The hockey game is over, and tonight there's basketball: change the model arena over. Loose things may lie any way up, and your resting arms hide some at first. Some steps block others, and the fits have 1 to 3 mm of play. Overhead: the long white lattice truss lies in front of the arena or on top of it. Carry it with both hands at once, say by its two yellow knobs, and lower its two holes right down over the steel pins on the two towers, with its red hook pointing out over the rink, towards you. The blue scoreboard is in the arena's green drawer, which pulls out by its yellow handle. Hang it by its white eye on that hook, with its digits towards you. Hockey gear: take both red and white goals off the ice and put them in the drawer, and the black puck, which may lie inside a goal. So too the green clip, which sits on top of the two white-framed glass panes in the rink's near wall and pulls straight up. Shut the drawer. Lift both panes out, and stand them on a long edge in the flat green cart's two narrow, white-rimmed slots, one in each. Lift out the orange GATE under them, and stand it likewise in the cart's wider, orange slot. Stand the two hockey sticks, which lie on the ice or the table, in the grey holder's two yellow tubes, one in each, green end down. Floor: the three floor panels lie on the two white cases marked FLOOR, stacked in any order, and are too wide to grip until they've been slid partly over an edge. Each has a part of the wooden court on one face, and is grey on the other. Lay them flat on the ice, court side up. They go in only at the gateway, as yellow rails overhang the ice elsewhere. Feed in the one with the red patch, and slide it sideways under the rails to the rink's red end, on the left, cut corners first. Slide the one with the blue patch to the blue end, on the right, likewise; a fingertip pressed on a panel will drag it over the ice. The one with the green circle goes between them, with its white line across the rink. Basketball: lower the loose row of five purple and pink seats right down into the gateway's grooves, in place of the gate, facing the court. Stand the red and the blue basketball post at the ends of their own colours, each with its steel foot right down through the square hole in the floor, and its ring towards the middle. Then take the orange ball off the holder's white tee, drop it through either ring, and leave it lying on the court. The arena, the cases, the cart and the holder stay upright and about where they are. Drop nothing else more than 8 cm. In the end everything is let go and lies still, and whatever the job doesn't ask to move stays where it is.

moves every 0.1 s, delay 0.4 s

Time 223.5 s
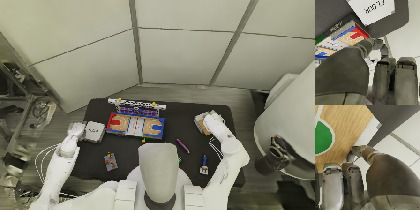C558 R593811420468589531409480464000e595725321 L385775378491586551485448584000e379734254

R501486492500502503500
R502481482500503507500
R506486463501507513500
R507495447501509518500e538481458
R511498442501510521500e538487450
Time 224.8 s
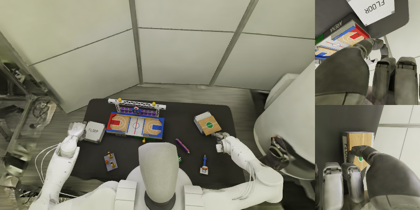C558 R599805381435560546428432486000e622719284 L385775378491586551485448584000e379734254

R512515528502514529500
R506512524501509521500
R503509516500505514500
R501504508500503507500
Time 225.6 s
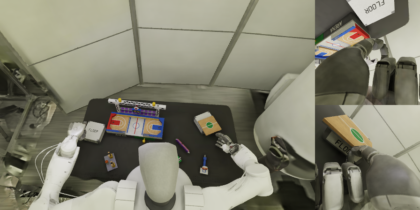C558 R609813386433500574499400499000e619731292 L385775378491586551485448584000e379734254

R500500500500500500529
R500500500500500500529
R500500500500500500519
hold
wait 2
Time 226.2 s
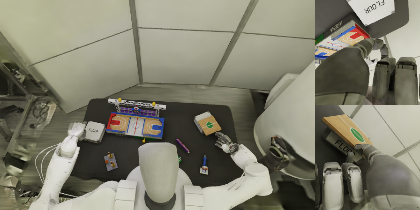C558 R609814386433500574499400499017e618731292 L385775378491586551485448584000e379734254

hold
R495499505501499500500
R491499509
R488499513500499500500
R487500515
R490500510
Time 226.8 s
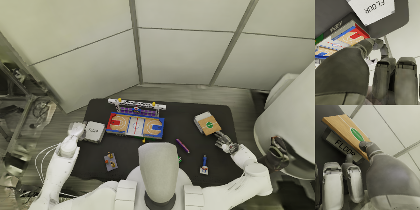C558 R609814387433500574499400499027e618732293 L385775378491586551485448584000e379734254

R496500505
hold
hold
hold
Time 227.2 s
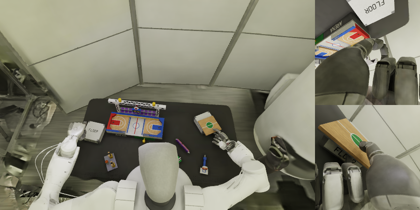C558 R604813392432500573499400499027e617732296 L385775378491586551485448584000e379734254

hold
R500500500500500500472
R500500500500500500472
hold
hold
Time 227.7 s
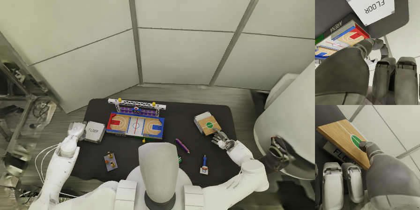C558 R603813393432500573499400499027e616732297 L385775378491586551485448584000e379734254

hold
hold
hold
hold
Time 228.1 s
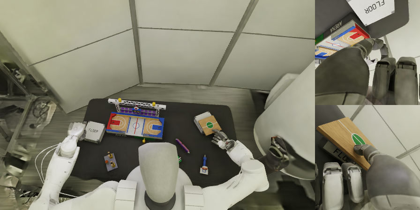C558 R603813393432500573499400499006e616732297 L385775378491586551485448584000e379734254

hold
L513502500496498493529
L525504500491495487529
L540506501485492480519
L552508501481490474500
L556509501480489472500
L556509501480489472500
L556509502480489472500
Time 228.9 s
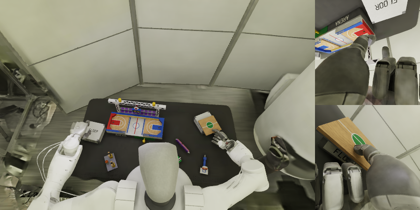C558 R603813393432500573499400499006e616732297 L390775378498589545476456587025e379733255

L556508502480489472500
L555509501480489473500
L555510501480489473500
L555510501480489473500
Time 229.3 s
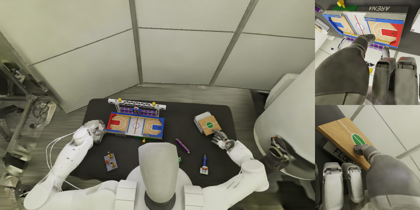C558 R603813393432500573499400499006e616732297 L416780379538591518449504586027e377727271

L556510501480489472500
L556510501480489472500e516499539
L556511501479489472500e518507537
L555511500480490472500
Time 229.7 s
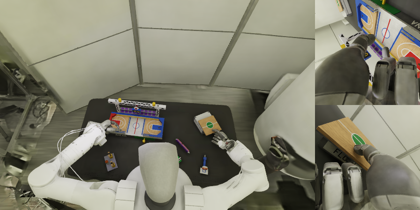C558 R603813393432500573499400499006e616732297 L440784380572569504448551568027e379717288

L554511500481490473500
L540508499485492480500
L527506499490495488500
R500493500 L513503500496498494500
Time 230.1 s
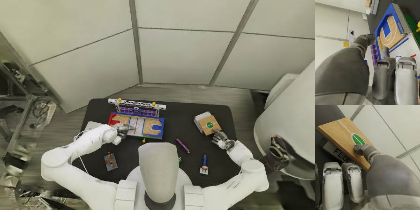C558 R603813393432500573499400499006e616732297 L464789382595532503470587540027e386716305

R500486500 L503501499
R498476500501499499497
R495470499
R471477499501494498497
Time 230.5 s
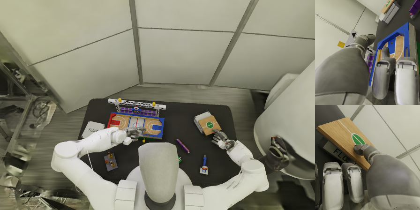C558 R603813393432500573499400499006e616732297 L479792382599508510491597521027e391721314

R447487498502489496497
R439490499503488496497
R439490499502487496497
R438490499502487495497
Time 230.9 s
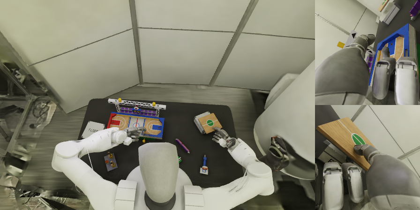C558 R599803392430500571498400498006e619727292 L480792382599506510492598521027e392721315

R438490499503488495497
R438490498502487496497
R438490498502487496497
R437490498503487496497
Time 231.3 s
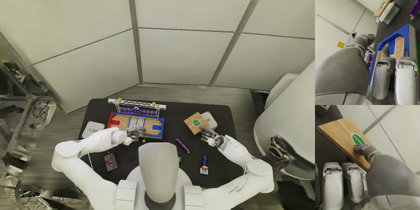C558 R574799391418503557492401494006e618724295 L480792382599506510492598521027e392721315

R437490498503487496497
R437490498502487495497
R437491498502487495497
R439491498502487496497e476501525
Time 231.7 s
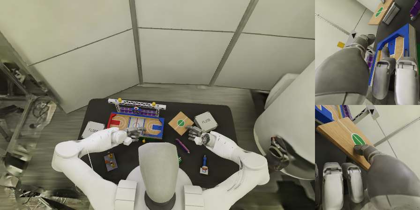C558 R547795389409507541488402488006e613722303 L480792382599506510492598521027e392721315

R440491498502488496497e474502524
R456494498502491497497
R470496498501494498497
R486498499500497499497
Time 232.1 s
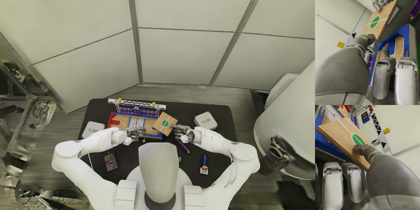C558 R521791388403512523484403482006e604720314 L480792382599506510492598521027e392721315

R496500499
hold
hold
hold
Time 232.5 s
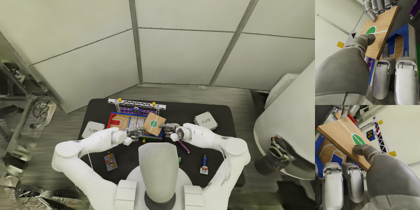C558 R504788387402515512483404478006e596720320 L479792382599506510492598521027e392721315

L507501500
L513502500
L518502500
L521501501
L514501501
L507501500
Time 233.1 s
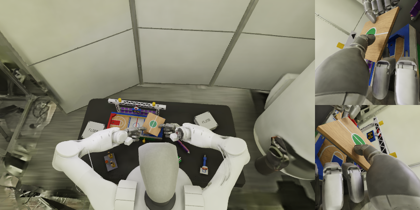C558 R504788387402515512483404478006e596720321 L481792382599506510492597521027e392721315

L502501500
hold
hold
hold
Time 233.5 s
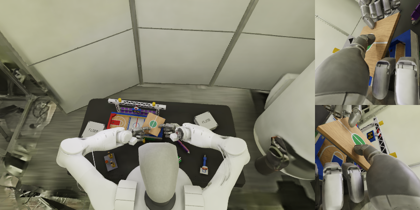C558 R504788387402515511483404478006e596720321 L488792382599506510492598521027e396722319

L500500500500500501472
L500500500500500501472
L500500500500500500494
L500500500500500500495
L501500500500500500495
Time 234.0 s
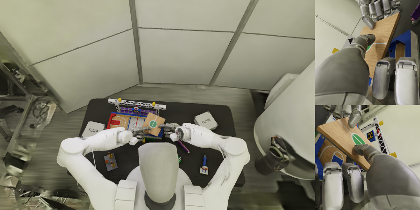C558 R504788387402515511483404478006e596720321 L488793382599506510492598521027e396722319

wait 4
R500500500500500500526
R500500500500500500526
R500499500500500500518
hold
hold
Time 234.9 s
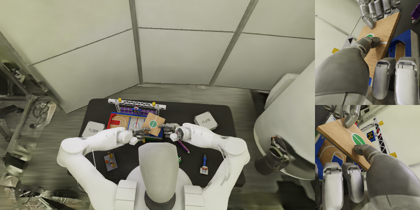C558 R504788387402515511483404478006e596720321 L488793382599507510491597521008e396722320

hold
hold
R509499499
R518497498
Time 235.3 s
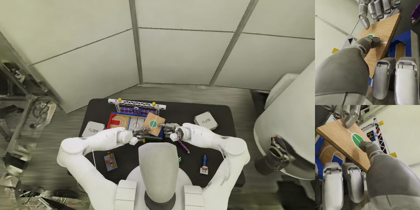C558 R504788387402515511483404478027e596720321 L488793382599507510491597521008e396722320

R535494496504496498500 L488506499496496501495
R548492495508492496500 L477511497492493503495
R556490495512488493500 L461519496487489504495
R560488495515485490500 L450524495484485505495
R561488496518484488500 L447526495483484505495
R561488496519485486500 L450525495484485505495
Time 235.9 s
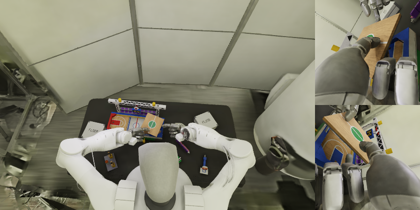C558 R515787386402517508482406473027e602717316 L485794382599508513490598516008e394722318

R560488495521486483500 L466517497489490504495
R558488494523485481500 L482508499494495502495
R551490494523487478500 L493503500498498501495
R544491495523489476500 L498501500
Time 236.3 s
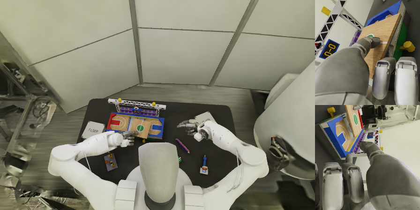C558 R537783385405530493478417450027e610713306 L468803379594518528483598493008e389722310

R536492496523491475500
R529494495522493474500e512506468
R522495495522495473500e511510469
R517495496522496473500
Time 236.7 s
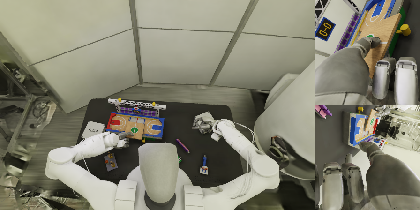C558 R564778382423564490471452417027e618709293 L458808378590525535481596480008e386722307

R511497496521497473500
R508498496520498472500
R505498496519499472500
R503499496519500472500
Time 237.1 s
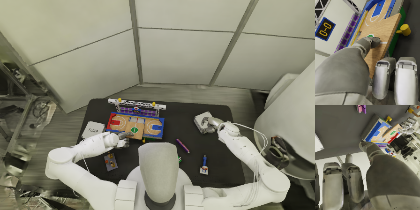C558 R575776381455589510470496405027e622711280 L458808378590525535481596480008e386722307

R501500497514500480500
R500500498508500487500
R500501499504500493500
hold
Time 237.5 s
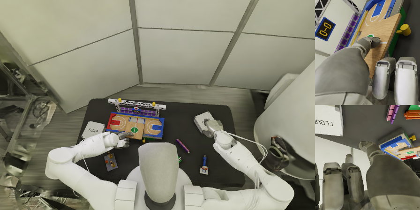C558 R579775379495592539480537409027e624714273 L458808378590525535481596481008e386722307

hold
hold
hold
L499502500500499498495
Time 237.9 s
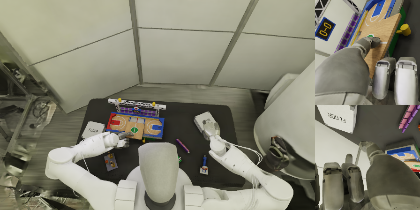C558 R579775379509586550487550415027e624714273 L458808378590525535481596481008e386722307

L499504500500499496495
L500508500500499497495
L500512500
L501513500
L501513500
L500511499
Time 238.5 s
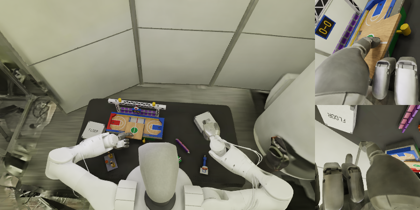C558 R579775379509586550487550415027e624714273 L457809378591522536484597481008e387723307

L500510499
L500508499
L499506499
L499504498
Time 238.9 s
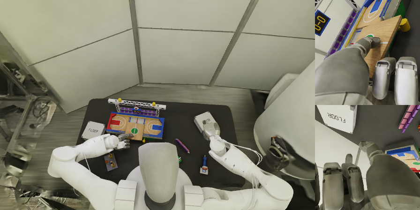C558 R579775379509586550487550415027e624714273 L458814378591521536485597481008e388725309

L499503498
L499502499
L500502499
L499502498
